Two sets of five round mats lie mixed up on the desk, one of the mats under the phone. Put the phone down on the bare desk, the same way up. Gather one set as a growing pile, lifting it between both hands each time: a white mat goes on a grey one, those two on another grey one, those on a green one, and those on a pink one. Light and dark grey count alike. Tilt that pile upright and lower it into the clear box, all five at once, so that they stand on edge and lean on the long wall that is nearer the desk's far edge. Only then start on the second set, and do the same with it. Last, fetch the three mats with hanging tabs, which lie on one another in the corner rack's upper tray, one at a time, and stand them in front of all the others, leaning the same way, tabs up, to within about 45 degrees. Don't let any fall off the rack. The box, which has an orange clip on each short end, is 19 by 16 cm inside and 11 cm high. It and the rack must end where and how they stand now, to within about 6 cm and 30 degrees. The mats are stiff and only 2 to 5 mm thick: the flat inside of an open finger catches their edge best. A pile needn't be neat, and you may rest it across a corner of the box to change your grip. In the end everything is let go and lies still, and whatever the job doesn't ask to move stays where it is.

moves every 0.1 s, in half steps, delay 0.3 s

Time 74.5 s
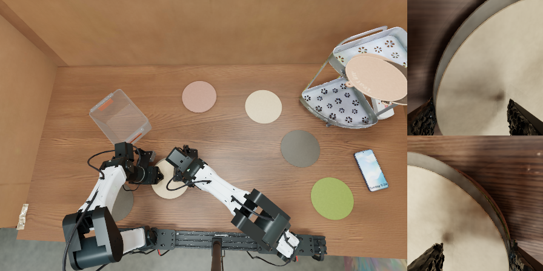C573 R464729271468595502595532496051 L437729269535594498594465498055

R509470488 L482484509
R509464489500498506500 L482480507504500504500
R513462487 L481478513504500504500
R511460487500498504500 L479474515506500504500
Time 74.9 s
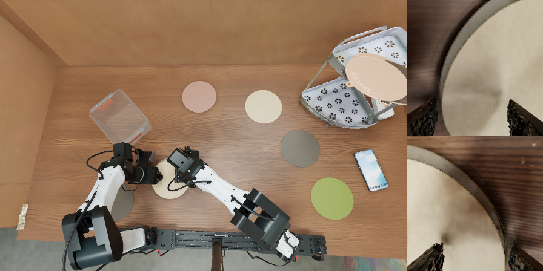C573 R466730270469595501595531496051 L436728268535593497593465499055

R507460490500498506500 L483474521508500506500
R502462494500498506500 L485476527510502505500
R500464494502498508500 L487478529512502505500
R498466496502498508500 L487478529512502505500
